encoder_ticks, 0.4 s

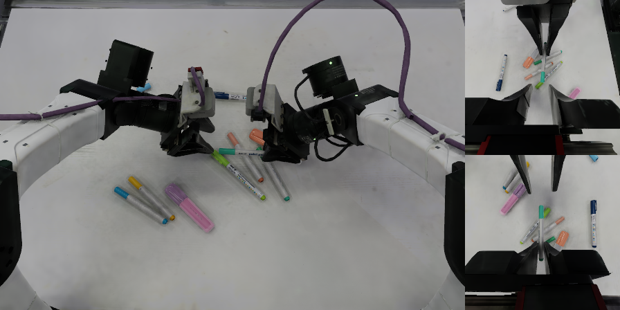R joints 23 108 70 -26 -44 -51, 334 -56 80, 2 77 -64, 100 -8 -6, 11. L joints -19 106 70 -22 56 53, 346 52 112, 0 -87 -49, -100 -1 1, 41. Camera 4 1 802, 41 1 -91, 1 -100 -1
2305,3272,2843,1755,1547,1463,11,1828,3259,2843,1796,2684,2646,41

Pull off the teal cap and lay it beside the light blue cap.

2301,3303,2927,1691,1508,1386,0,1796,3286,2844,1863,2657,2590,42
